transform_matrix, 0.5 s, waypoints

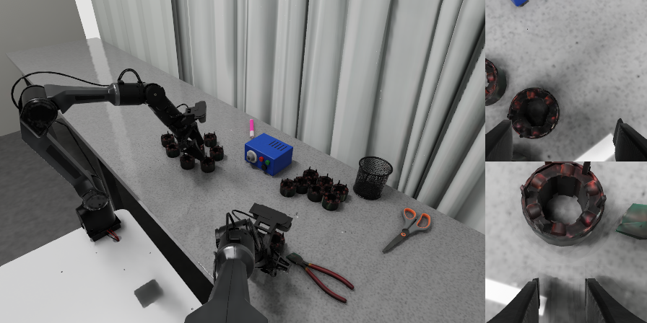R 207 -169 25, 45 16 -88, 31 -95 -1, 28. L 302 202 106, 43 -28 -86, -62 -78 -5, 61. Camera -119 -447 626, 54 59 -60, 74 -68 1
right matrix: 0.837 0.310 0.450 0.207 0.267 -0.951 0.158 -0.169 0.477 -0.012 -0.879 0.025; gripper: 0.028
left matrix: 0.660 -0.619 0.426 0.302 -0.555 -0.783 -0.279 0.202 0.507 -0.052 -0.861 0.106; gripper: 0.061

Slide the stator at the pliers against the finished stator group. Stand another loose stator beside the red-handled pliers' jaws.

right matrix: 0.821 0.323 0.471 0.211 0.281 -0.946 0.159 -0.170 0.497 0.002 -0.868 0.029
left matrix: 0.701 -0.588 0.403 0.308 -0.513 -0.809 -0.287 0.238 0.495 -0.006 -0.869 0.082; gripper: 0.062
